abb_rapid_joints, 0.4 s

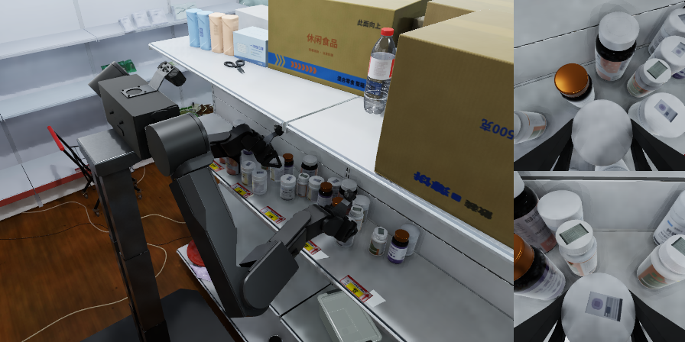R joints -1 44 13 -102 -42 -18 38, 444 -374 63, 80 -1 -61, -1 -100 0, 53. L joints 30 -9 -55 103 13 38 -75, 450 -14 110, 64 -23 -73, -34 -94 0, 52. Camera -298 -921 870, 49 67 -56, 81 -59 0
T_ROB_R: MoveAbsJ [-1.4,44.0,13.4,-102.2,-42.4,-18.1,38.3], vmax, fine, tool0;
T_ROB_R: g_MoveTo 52.8;
T_ROB_L: MoveAbsJ [30.2,-9.2,-54.8,103.1,13.4,38.4,-75.2], vmax, fine, tool0;
T_ROB_L: g_MoveTo 52.4;

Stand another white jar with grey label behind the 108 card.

T_ROB_R: MoveAbsJ [-2.1,44.9,12.4,-105.2,-43.0,-19.4,41.4], vmax, fine, tool0;
T_ROB_R: g_MoveTo 12.2;
T_ROB_L: MoveAbsJ [27.9,-7.6,-55.5,100.0,12.2,40.5,-72.6], vmax, fine, tool0;
T_ROB_L: g_MoveTo 11.7;
